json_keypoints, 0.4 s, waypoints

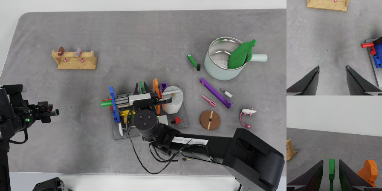R 350 37 171, 97 19 -16, 19 -98 0, 20. L 251 332 214, 59 -9 -80, 2 -99 12, 33. Camera -1 2 866, 41 4 -91, 2 -100 -3
{"right": {"points": [233.8, 13.9, 190.6, 346.1, 56.5, 171.4, 353.9, 16.9, 171.5]}, "left": {"points": [179.6, 342.8, 310.2, 251.2, 305.5, 217.6, 250.4, 358.2, 211.0]}}

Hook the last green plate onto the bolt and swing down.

{"right": {"points": [207.1, 4.5, 195.5, 319.6, 46.8, 176.0, 327.2, 6.9, 176.2]}, "left": {"points": [179.6, 342.7, 310.3, 251.2, 305.2, 217.6, 250.3, 358.7, 211.0]}}
